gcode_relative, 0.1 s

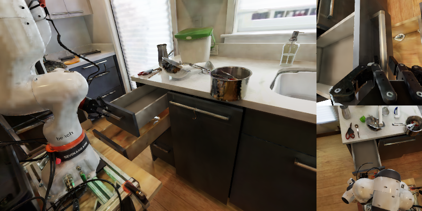R 251 167 -75, 55 -54 -63, -75 1 -66, 23. Camera -87 -569 366, 62 61 -50, 64 -76 -13

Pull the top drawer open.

G91 G1 X-0.2 Y0.6 Z0.1 A0.0 B0.0 C0.0 S25.5
